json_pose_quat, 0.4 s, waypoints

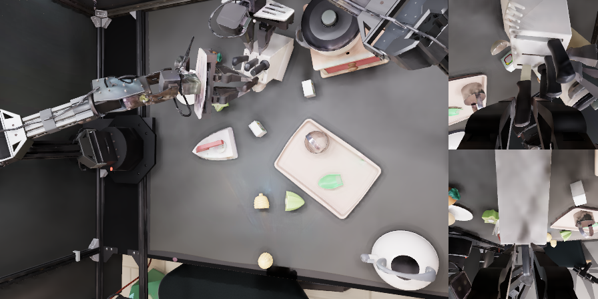R 216 16 145, -68 31 -66, -40 -92 -1, 19. L 137 35 163, 13 -69 -71, 82 -33 46, 17. Camera -5 -249 915, 0 41 -91, -1 -91 -41
{"right": {"position": [0.216, 0.016, 0.145], "rotation": [0.089, -0.894, 0.182, 0.400], "gripper": 0.019}, "left": {"position": [0.137, 0.035, 0.163], "rotation": [0.357, 0.805, 0.457, -0.125], "gripper": 0.017}}

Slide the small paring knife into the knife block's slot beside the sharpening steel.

{"right": {"position": [0.216, 0.015, 0.133], "rotation": [0.078, -0.893, 0.188, 0.400]}, "left": {"position": [0.145, 0.031, 0.149], "rotation": [0.357, 0.803, 0.460, -0.126], "gripper": 0.000}}
